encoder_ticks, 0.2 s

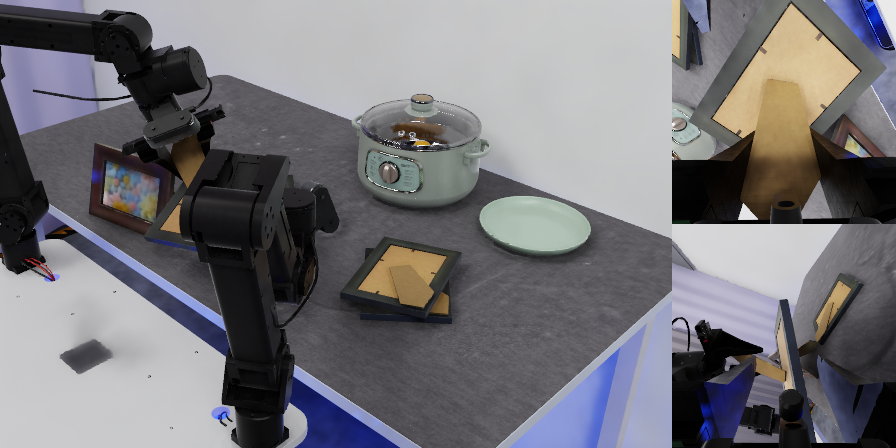R joints 32 73 11 58 -31 69, 231 -58 162, 46 89 -5, 28 -20 -94, 61. L joints -53 83 79 -68 -13 77, 216 83 183, 36 -10 -93, -73 59 -35, 48. Camera -496 -897 772, 63 59 -50, 68 -73 1
2409,2883,2179,2712,1695,2828,61,1442,2990,2947,1271,1905,2920,48

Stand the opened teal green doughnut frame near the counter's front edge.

2408,2883,2179,2712,1695,2828,62,1441,2992,2948,1273,1897,2917,6
